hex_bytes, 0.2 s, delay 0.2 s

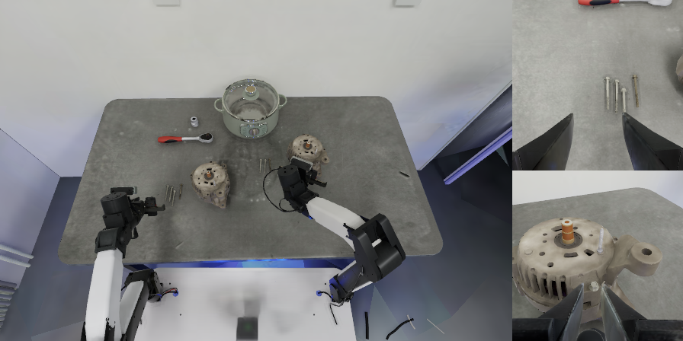R 196 837 511, 39 39 83, 91 -2 -42, 14. L -349 822 367, -4 68 74, 100 0 5, 39. Camera 979, 1 86 50, 100 -1 0

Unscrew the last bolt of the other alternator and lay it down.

7E581D86884480B7EBD728008008008008008008BE
